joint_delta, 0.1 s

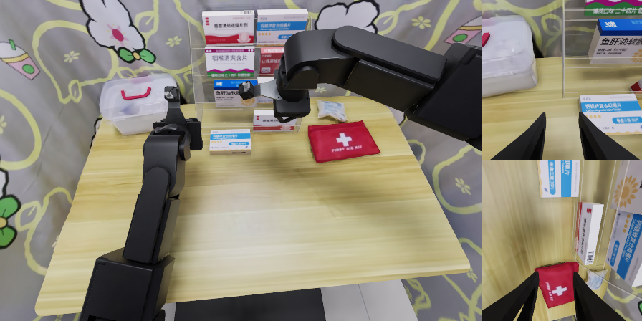R joints -63 25 74 -89 -52 30 86, 576 -74 181, 23 0 -97, 97 0 23, 36. L joints 5 -2 -11 105 -1 11 -55, 577 167 135, 82 0 -57, 0 -100 0, 35. Torso joints 59. Base. Camera 219 28 564, 51 0 -86, -1 -100 -1

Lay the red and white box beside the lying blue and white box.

R500499500515503512489499 L501500500480501500519499 B500500500
